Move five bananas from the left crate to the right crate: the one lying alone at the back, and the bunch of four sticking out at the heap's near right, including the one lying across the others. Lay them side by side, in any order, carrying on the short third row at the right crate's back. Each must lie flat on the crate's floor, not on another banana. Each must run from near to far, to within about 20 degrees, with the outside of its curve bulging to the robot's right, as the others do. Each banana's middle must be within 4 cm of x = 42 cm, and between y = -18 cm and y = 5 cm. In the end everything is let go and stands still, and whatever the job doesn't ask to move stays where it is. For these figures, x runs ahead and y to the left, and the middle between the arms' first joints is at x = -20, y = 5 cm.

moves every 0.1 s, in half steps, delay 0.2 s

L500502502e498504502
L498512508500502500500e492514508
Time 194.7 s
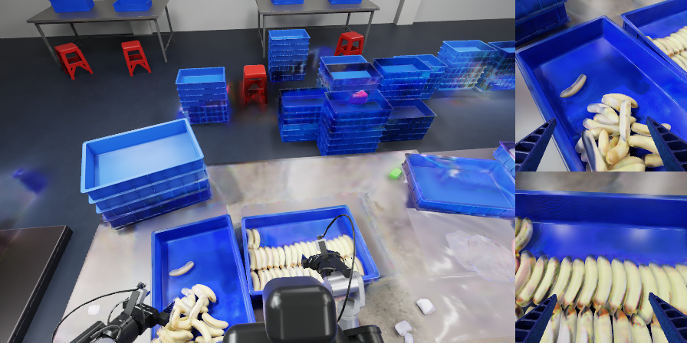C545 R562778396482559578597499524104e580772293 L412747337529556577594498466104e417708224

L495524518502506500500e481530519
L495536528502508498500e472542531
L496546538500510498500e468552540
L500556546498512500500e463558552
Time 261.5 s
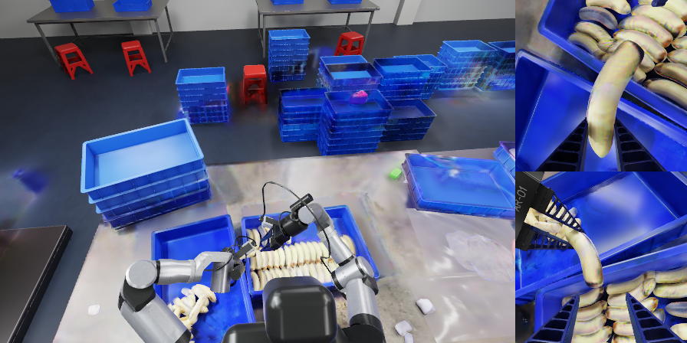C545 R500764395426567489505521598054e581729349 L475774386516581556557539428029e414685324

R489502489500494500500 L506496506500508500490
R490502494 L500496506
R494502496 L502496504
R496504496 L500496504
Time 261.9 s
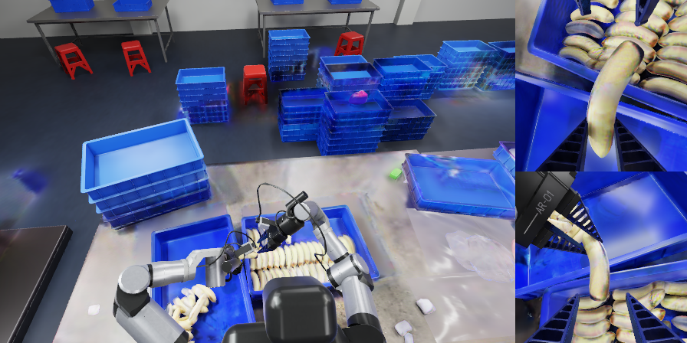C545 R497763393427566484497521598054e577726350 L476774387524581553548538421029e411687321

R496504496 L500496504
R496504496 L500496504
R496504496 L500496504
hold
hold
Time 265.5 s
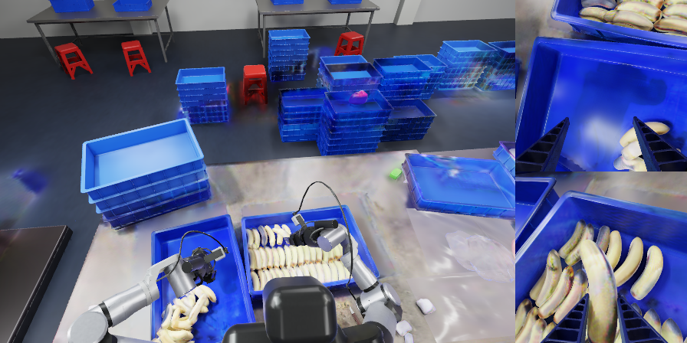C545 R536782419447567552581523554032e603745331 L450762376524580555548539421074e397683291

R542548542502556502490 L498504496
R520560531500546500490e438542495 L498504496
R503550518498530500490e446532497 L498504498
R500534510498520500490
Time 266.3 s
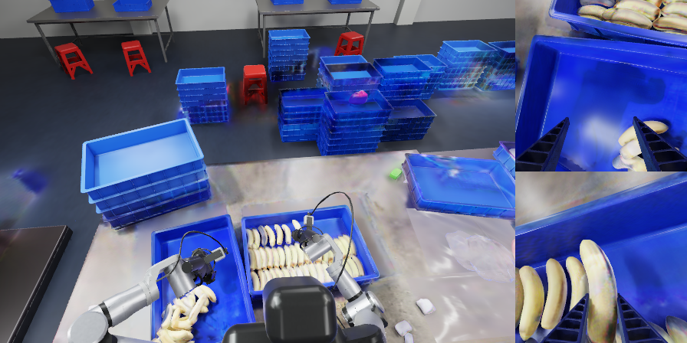C545 R551796432487567573598522498032e592755327 L450763376524581554548538421074e397683291

R502496502
R502496502
R502498502
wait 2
R500506506
R498512510
R491526512498498500490
R485536513
R489544511
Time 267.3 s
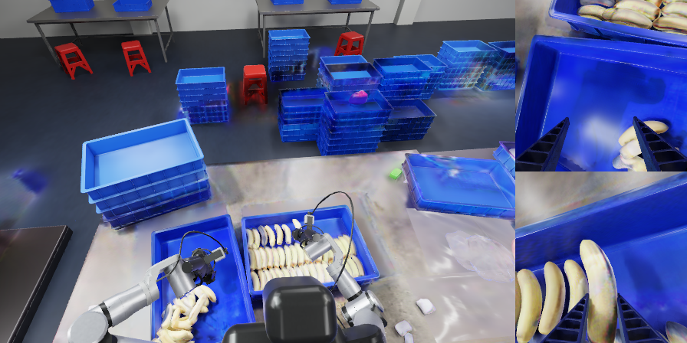C545 R551797434487567573598522498032e591755328 L450763376524581554548538421074e397683291

R492544508
R496538502
R496532498
R496524498498498498514
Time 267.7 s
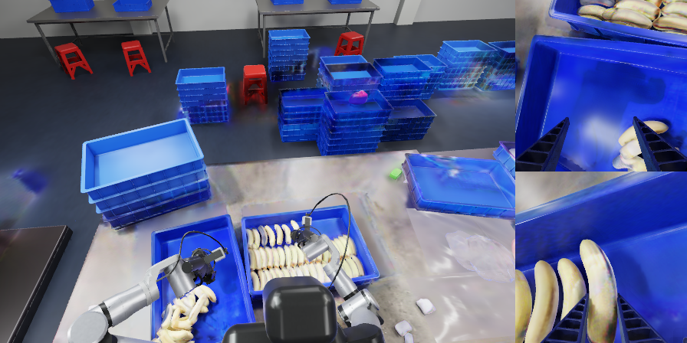C545 R550805437486567573598522498032e588755329 L450763376524581554548538421074e397683291

R496522496
R494510498500500500506
R494506496
R494506496
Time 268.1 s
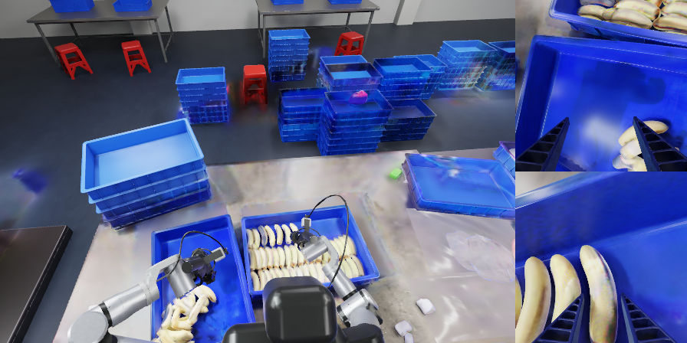C545 R550808437486567573598521499043e587755329 L450763376524581554548538421074e397683291

R494506496
R494506496
R496506496
R498506496
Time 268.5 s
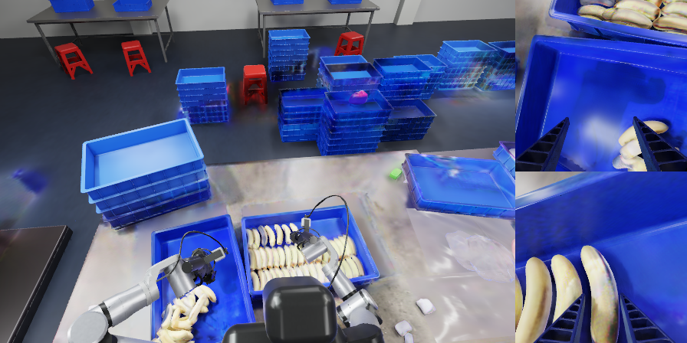C545 R550808437486567573598521499041e587755329 L450763376524581554548538421074e397683291

R498504498
hold
hold
hold
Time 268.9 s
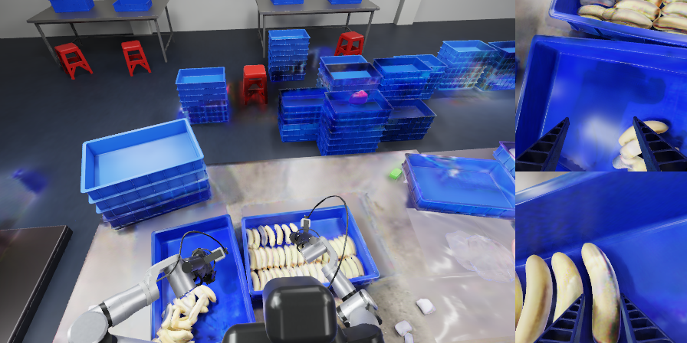C545 R549809436486567573598521499041e587755329 L450763376524581554548538421074e397683291

hold
R502492500
R504486500
R508466498
R514450499
R510430491502500500507
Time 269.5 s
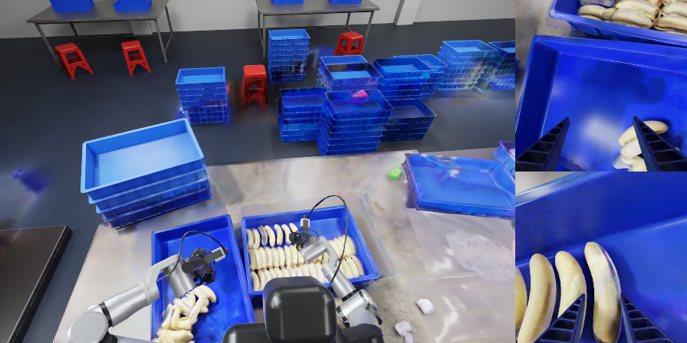C545 R549807436486568572598522499041e587755329 L450763376524581554548538421074e397683291

R503418480500500500507
R490408465502500500520
R480404455502500500516
R478418455502500498520
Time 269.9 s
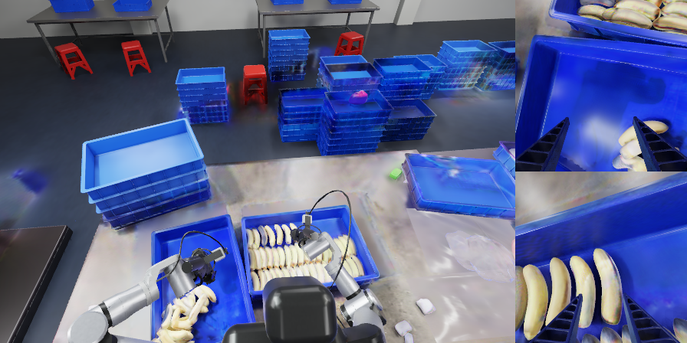C545 R549794432486568572598522499051e591754329 L450763376524581554548538421074e397683291

R482430461502500498513
R487450475502500500507
R493464486e494502500
R502482494e494504498
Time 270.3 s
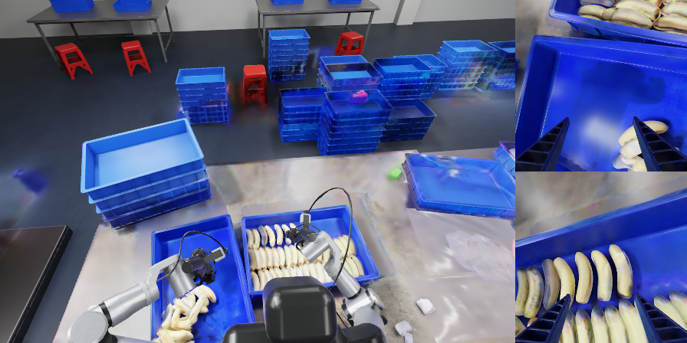C545 R544779423486568572598522499074e592753329 L450763376524581554548538421074e397683291

R498492498
hold
hold
hold
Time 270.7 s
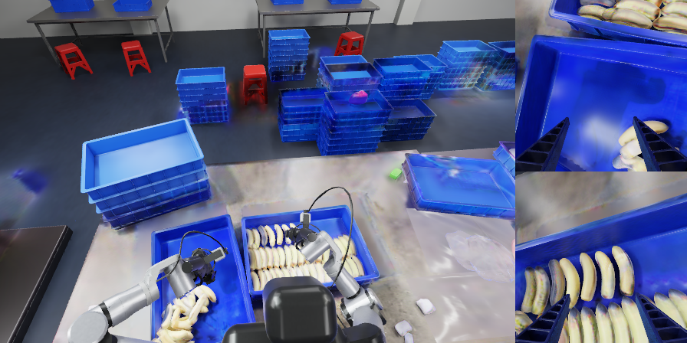C545 R543776421486568572598522499074e591753330 L450763376524581554548538421074e397683291

hold
hold
hold
hold
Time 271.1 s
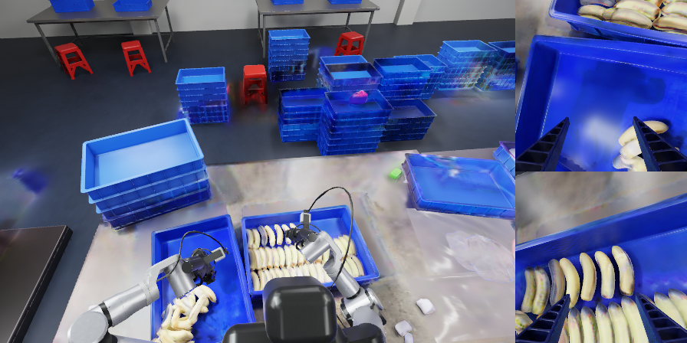C545 R543776421486568572598522499074e591753329 L450763376524581554548538421074e397683291

hold
hold
hold
hold
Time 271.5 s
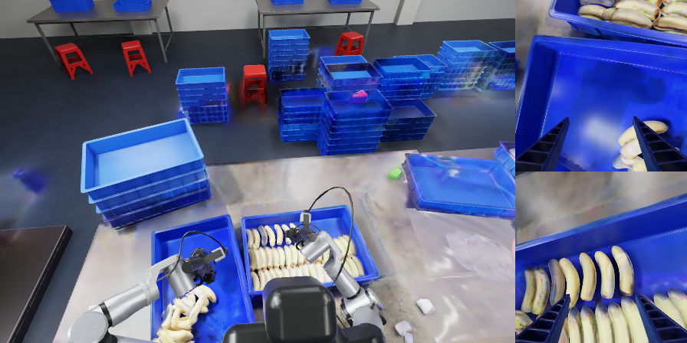C545 R543776421486568572598522499074e591753329 L450763376524581554548538421074e397683291

hold
hold
hold
hold
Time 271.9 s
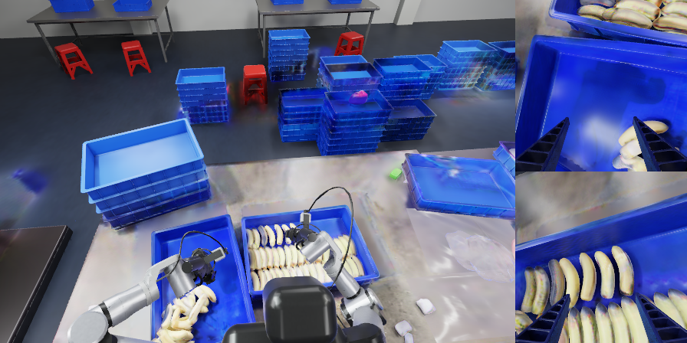C545 R543776421486568572598522499074e591753329 L450763376524581554548538421074e397683291

done
